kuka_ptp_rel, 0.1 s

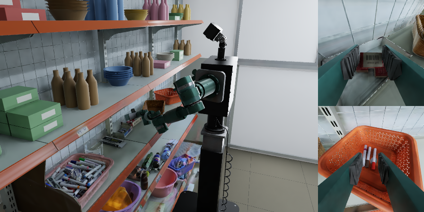R joints 104 -68 -27 -102 -147 -84 147, 459 -750 133, 81 -9 -58, -12 -99 -1, 28. L joints 31 108 -3 -16 12 10 -90, 614 -117 62, 67 -59 -45, -64 -77 5, 38. Camera -225 1396 779, 35 -87 -34, -93 -37 0

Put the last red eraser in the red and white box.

R: GRIP(28.0)
L: PTP_REL {A1 -0.01, A2 0.00, A3 0.17, A4 0.06, A5 0.42, A6 -0.15, A7 -0.45}
L: GRIP(0.0)
